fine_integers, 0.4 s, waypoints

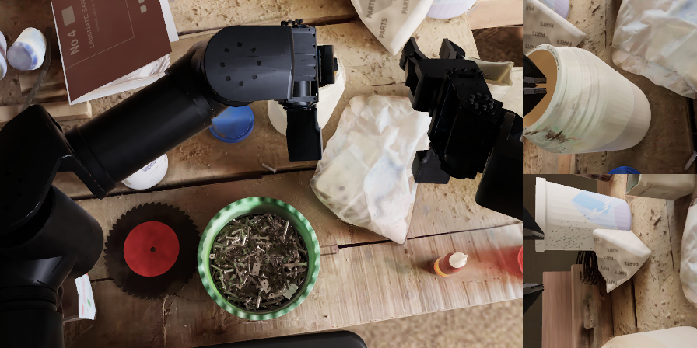R 546 -262 267, 86 -12 -50, 14 99 0, 44. L 573 -101 200, 46 -26 -85, 15 96 -22, 4. Camera 191 23 898, 29 -3 -96, -10 -99 0
54566,-26197,26739,1439,20923,-797,4377,57269,-10135,19990,1242,26245,-3397,436

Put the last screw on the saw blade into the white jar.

54565,-26199,26724,1443,20926,-795,4496,57241,-10261,19997,1269,26235,-3416,1782
